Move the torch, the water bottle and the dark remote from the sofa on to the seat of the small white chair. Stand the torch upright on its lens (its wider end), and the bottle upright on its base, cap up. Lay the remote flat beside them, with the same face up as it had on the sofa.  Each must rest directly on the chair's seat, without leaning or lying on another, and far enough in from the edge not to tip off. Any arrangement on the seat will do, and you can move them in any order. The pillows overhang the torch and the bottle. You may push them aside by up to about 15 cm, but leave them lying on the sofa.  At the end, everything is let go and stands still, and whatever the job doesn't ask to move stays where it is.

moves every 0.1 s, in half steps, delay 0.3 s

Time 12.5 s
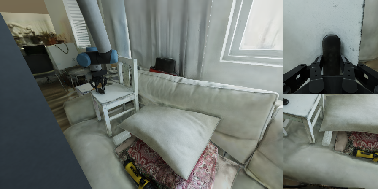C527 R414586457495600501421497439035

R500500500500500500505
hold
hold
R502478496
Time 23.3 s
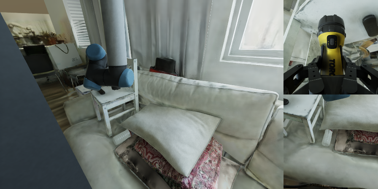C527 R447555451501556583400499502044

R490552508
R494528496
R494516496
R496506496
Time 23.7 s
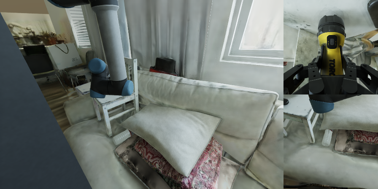C527 R444564459502550587400496504044

R496506498
R496504496
R496504496
R496504496
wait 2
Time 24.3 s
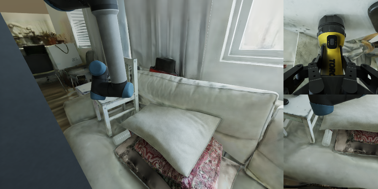C527 R443565459502550587400495504044

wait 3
R500502500
R500504500
R500506500
R500500500
hold
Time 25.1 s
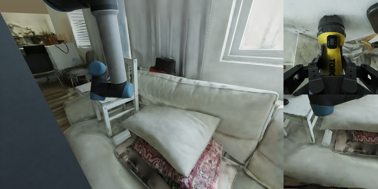C527 R443566459501550587400495504044

hold
hold
hold
R500500502500500500522
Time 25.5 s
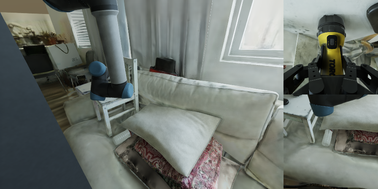C527 R443566459501550587400495504044

R500500500500500500522
R500500500500500500522
R500500500500500500515
hold
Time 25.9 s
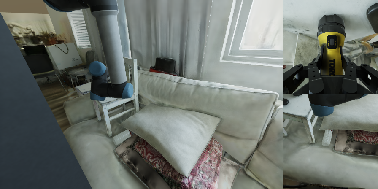C527 R443566459501550587400495504052

hold
hold
hold
R500490482
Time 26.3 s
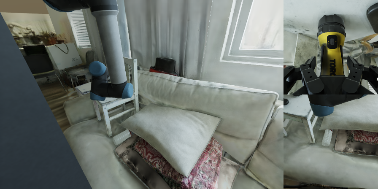C527 R443566459501550587400495504066

R500480464
R501460426
R503446404498502502500
R515454378484510510500
R525472372472518518500
R535498372460526526500
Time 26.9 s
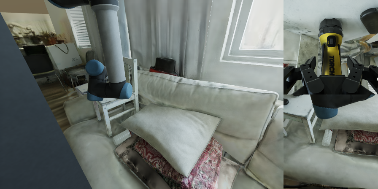C527 R443560447501550586400495504066

R537510378456530528500
R541522382452530530505
R539524382450530530505
R535544392450530532505
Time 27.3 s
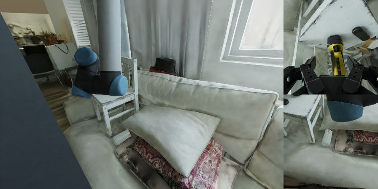C527 R447559424504569572403484520066

R527560404450532530500
R517596428452532530500
R507616444454530528500
R496636470460526526500
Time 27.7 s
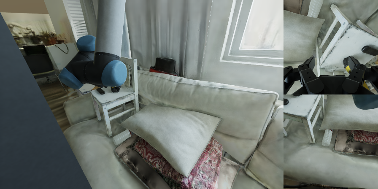C527 R453567404500589546414476545072

R490642480464522524500
R486646494468520520500
R482646498468520520500
R480646502472518518500
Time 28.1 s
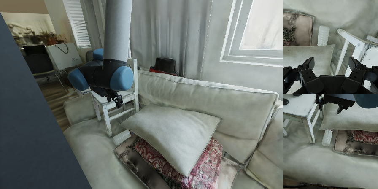C527 R453590397490597522427478565072

R480648502474516516500
R482644504480512512500
R484638508484508508500
R488616510492504506500
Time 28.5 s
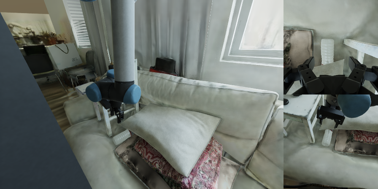C527 R450616397480598506437483576072

R492598510
R494570504
R496552504
R494526498
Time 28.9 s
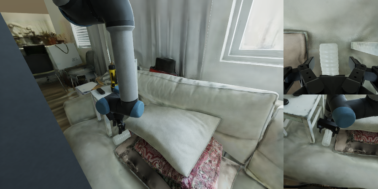C527 R448638400477597500441486579072

R496512498
R496502494
R498502496
R498502496
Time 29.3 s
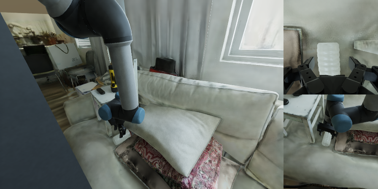C527 R448644401477597500441486579072

hold
R498502496
hold
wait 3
R496516500
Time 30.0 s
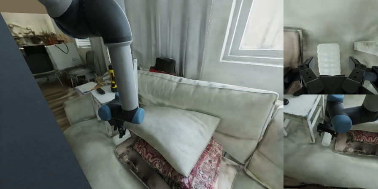C527 R448644400476597500441486579072

R492530502
R490548502500502500500
R488552502
R490546500
R490534502
R492526502
